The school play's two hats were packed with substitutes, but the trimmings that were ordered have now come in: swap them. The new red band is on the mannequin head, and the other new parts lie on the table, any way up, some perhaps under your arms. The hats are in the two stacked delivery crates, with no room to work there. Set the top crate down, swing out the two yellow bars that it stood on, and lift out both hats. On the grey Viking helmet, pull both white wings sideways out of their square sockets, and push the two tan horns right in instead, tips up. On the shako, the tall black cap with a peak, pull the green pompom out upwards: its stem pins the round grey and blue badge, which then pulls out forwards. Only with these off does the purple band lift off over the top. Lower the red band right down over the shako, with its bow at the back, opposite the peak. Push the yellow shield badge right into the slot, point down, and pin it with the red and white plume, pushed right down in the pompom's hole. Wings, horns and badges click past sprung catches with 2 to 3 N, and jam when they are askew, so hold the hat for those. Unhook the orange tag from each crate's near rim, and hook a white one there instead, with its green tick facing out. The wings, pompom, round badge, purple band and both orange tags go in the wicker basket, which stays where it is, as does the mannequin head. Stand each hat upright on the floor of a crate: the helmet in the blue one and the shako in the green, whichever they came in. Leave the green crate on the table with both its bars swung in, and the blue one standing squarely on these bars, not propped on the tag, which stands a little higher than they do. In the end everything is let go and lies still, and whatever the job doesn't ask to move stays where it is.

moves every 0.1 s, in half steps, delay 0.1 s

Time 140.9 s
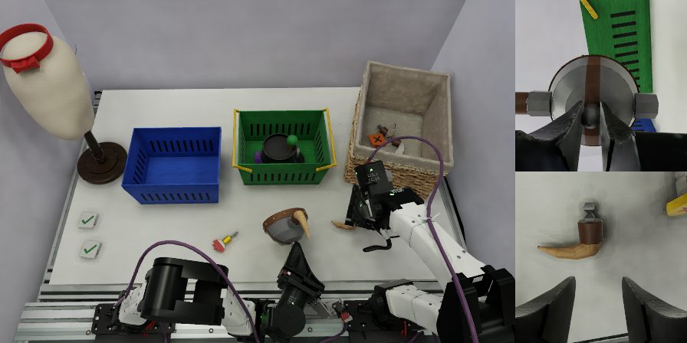C558 R566721348509591540597501475042 L523706325547506588485599501015

R501508531513492494500
R500504530512494495500
R500500527509494495500
R499498525509494495500
R499500523507494496500
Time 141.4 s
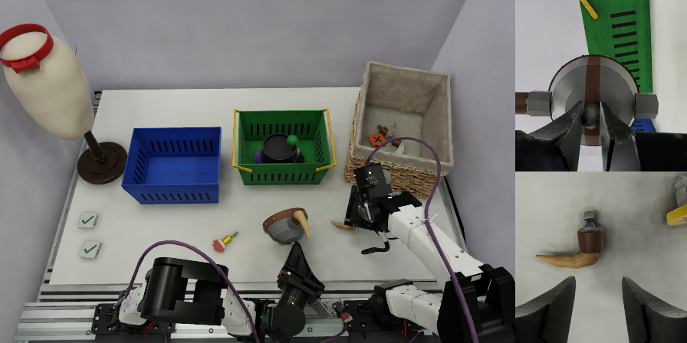C558 R566723349511589543597500476042 L523706325547506588485599501015

R497500521507494496500
R498500518506496497500
R498500513
R500500506
hold
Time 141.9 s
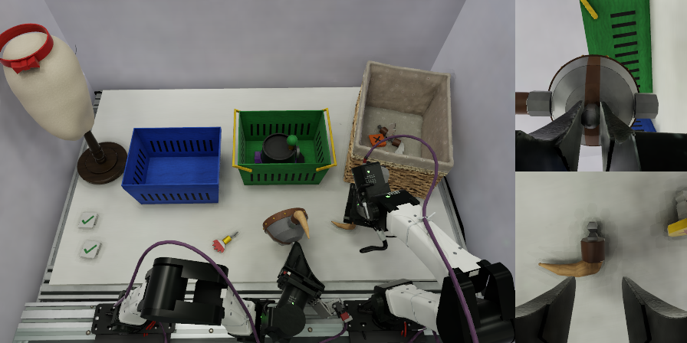C558 R566723352511588546597499478042 L523706325547506588485599501015

hold
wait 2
R497512505500498500500 L501486504498502489490
R494524514 L500470508493504477490
R493534519 L499456514487506461490
R493536522 L502444517482510449490
